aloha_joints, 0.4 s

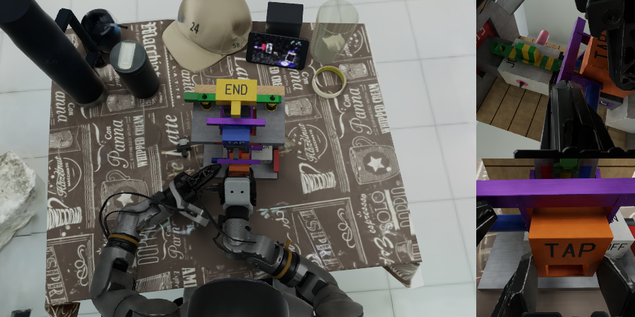R joints -22 -1 52 -14 36 29 -72, 301 16 63, 92 -3 -40, -3 -100 1, 44. L joints -19 45 -24 18 48 -52 27, 298 65 109, 52 -82 23, -5 -29 -95, 0. Camera 103 1 873, 27 2 -96, 1 -100 -2
[-0.333, 0.777, -0.425, 0.312, 0.835, -0.904, 0.463, 0.00, -0.392, -0.022, 0.901, -0.242, 0.636, 0.506, -1.262, 0.54]

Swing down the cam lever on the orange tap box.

[-0.381, 0.769, -0.421, 0.350, 0.814, -0.912, 0.440, 0.00, -0.382, -0.020, 0.908, -0.242, 0.627, 0.498, -1.256, 0.00]
